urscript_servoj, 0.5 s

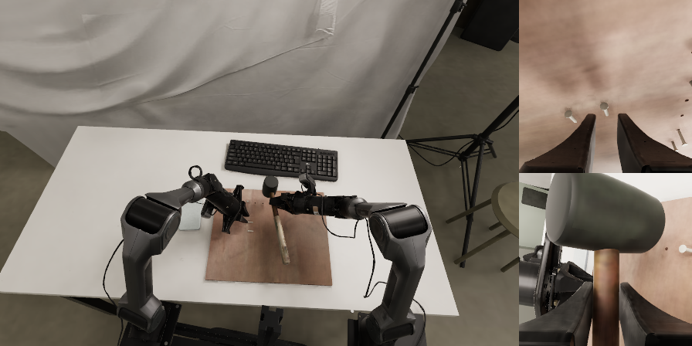R joints 23 116 -51 -76 -50 107, 351 -24 105, 26 86 -44, 16 -49 -86, 19. L joints -14 114 -64 -45 43 -63, 320 78 45, 0 -47 -88, 97 -20 10, 16. Camera -104 15 946, 56 2 -83, 5 -100 1
servoj([0.4101, 2.0179, -0.8949, -1.3302, -0.8800, 1.8608]) # right
rq_move(208) # right
servoj([-0.2493, 1.9948, -1.1087, -0.7908, 0.7588, -1.1027]) # left
rq_move(214) # left

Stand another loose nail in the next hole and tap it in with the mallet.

rq_move(255) # right
servoj([-0.2580, 2.0323, -1.1210, -0.8188, 0.7570, -1.3129]) # left
